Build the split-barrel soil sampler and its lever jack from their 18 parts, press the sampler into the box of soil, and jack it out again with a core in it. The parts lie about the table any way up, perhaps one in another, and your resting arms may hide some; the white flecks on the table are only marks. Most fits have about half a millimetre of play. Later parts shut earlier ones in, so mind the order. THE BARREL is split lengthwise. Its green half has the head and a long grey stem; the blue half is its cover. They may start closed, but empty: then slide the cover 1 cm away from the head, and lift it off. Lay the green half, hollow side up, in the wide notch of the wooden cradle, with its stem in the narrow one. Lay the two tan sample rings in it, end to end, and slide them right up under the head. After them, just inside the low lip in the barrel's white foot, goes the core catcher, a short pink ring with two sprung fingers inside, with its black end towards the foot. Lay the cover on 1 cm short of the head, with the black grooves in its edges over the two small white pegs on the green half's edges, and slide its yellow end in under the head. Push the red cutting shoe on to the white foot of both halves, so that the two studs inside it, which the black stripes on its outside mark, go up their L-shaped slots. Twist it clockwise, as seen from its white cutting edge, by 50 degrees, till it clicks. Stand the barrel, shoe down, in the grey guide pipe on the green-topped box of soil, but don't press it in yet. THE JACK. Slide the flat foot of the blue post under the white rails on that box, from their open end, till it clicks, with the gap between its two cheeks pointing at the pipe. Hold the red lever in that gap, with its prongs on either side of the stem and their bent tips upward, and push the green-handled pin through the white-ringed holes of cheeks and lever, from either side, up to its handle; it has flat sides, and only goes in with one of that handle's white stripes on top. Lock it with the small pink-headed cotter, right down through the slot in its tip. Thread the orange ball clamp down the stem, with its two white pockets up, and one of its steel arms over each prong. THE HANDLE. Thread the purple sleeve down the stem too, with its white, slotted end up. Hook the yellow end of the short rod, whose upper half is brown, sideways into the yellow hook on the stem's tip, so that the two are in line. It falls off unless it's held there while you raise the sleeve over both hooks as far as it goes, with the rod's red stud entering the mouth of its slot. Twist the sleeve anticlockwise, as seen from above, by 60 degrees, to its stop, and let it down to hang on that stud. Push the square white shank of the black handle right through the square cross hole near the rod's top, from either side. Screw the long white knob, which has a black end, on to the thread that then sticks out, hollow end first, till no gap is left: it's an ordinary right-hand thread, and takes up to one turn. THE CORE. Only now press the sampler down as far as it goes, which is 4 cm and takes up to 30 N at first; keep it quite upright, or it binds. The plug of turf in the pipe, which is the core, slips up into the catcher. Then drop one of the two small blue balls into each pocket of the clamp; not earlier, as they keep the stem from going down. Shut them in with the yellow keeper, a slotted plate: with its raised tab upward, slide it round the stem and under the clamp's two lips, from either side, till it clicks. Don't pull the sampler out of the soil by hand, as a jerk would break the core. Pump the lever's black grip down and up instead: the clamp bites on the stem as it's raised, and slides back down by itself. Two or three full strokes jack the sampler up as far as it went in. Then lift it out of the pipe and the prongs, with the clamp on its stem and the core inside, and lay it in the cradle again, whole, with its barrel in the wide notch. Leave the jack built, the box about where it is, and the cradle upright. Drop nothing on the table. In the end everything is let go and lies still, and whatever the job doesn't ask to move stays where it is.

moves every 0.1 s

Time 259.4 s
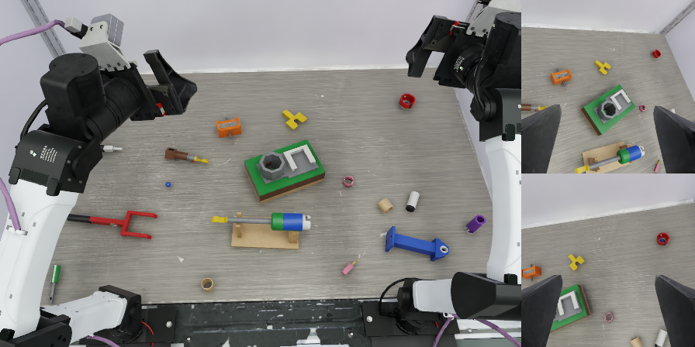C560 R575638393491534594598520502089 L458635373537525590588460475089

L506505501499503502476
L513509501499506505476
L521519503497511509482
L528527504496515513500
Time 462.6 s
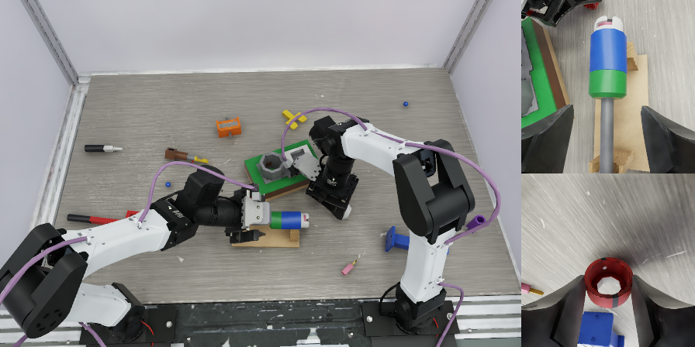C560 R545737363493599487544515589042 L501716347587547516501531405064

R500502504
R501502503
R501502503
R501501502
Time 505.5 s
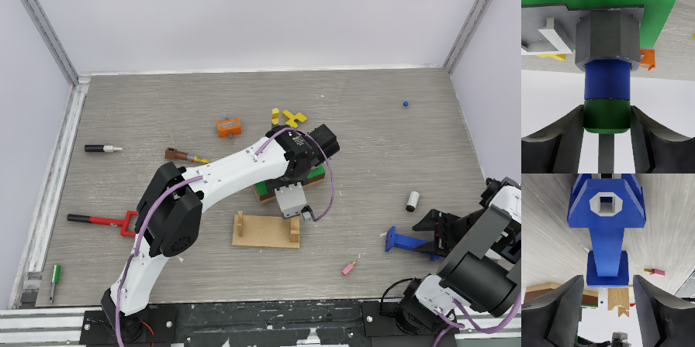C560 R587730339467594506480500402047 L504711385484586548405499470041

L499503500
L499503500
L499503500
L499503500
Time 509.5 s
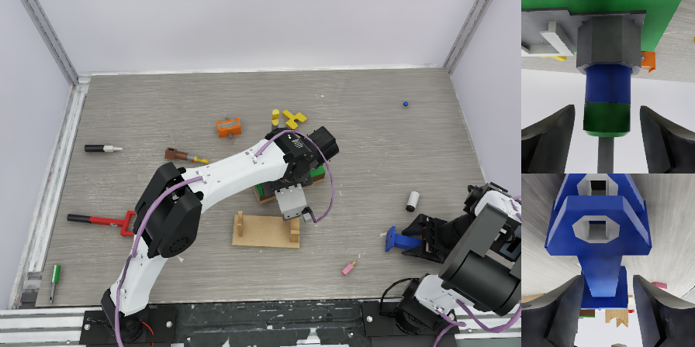C560 R582737339468595505481499402047 L504712385485586549405500469062

R496509505
R497507505
R498505505
R499502505
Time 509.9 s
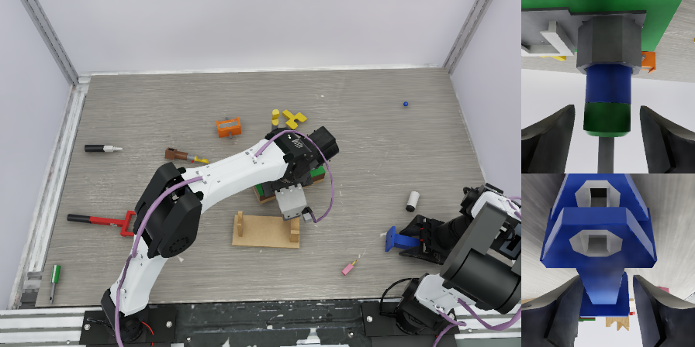C560 R582738339468595505480499402047 L504712385485586549405501469062

R499501504
R499501503
R499501503
R499501502
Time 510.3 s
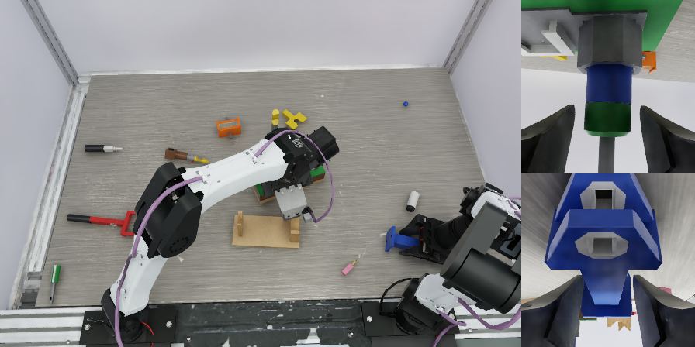C560 R582738340468595506480500402047 L504711385485586549405501470062

hold
hold
hold
hold
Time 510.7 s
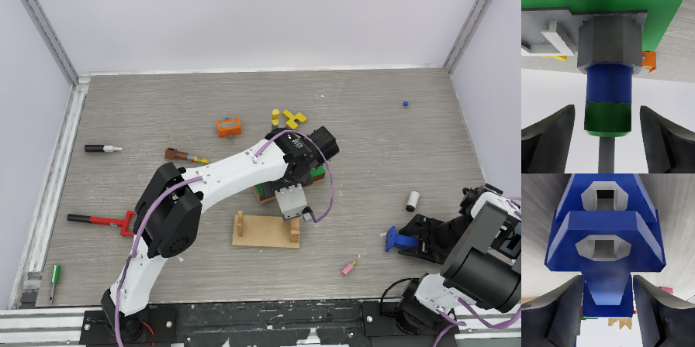C560 R582739340467594507479500402047 L504711385485586549405501470062

R500500500499500500466
R500500500499500500466
R500500500499500500475
R500500499499500499490
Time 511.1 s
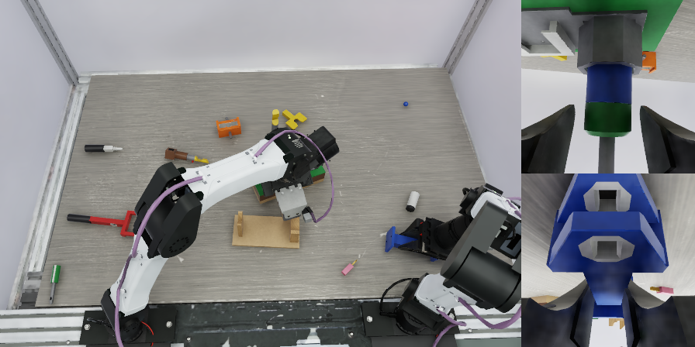C560 R581739340467594507479500402024 L504712385485586549405501470062

R500500499499500499490
R500500499499500499490
hold
hold
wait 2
